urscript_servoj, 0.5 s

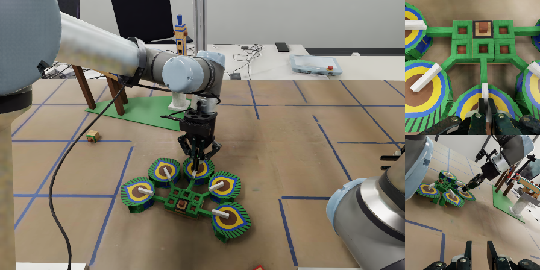R joints 14 -85 125 -60 -60 160, 295 -458 178, 30 91 -30, 87 -12 48, 20. L joints -119 -118 -95 -81 87 169, 380 -2 63, -38 13 -91, 30 95 1, 7. Camera -67 -31 587, 74 2 -67, 2 -100 -1
servoj([0.2450, -1.4844, 2.1836, -1.0501, -1.0468, 2.7931]) # right
rq_move(196) # right
servoj([-2.0766, -2.0518, -1.6641, -1.4084, 1.5233, 2.9540]) # left
rq_move(236) # left

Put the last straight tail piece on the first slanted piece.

rq_move(195) # right
servoj([-2.0761, -2.0557, -1.6667, -1.4020, 1.5233, 2.9537]) # left
rq_move(249) # left
